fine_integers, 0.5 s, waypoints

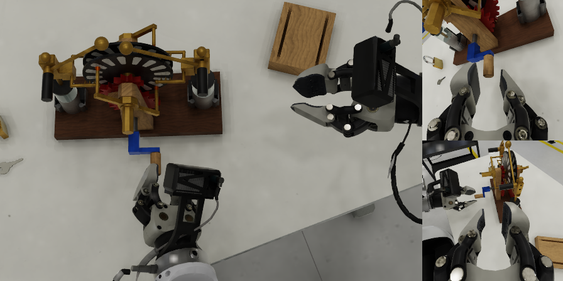R 443 -139 239, 40 89 -24, 91 -41 -1, 25. L 441 58 78, 93 -2 -36, -22 -84 -50, 31. Camera 204 50 925, 30 -9 -95, -29 -96 0
44279,-13866,23911,-17281,-11111,-13433,2475,44105,5803,7757,-22648,6960,-15574,3109

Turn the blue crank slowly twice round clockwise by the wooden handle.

44273,-13863,23904,-17267,-11095,-13452,2472,45555,5715,7320,-22635,6932,-15598,3170
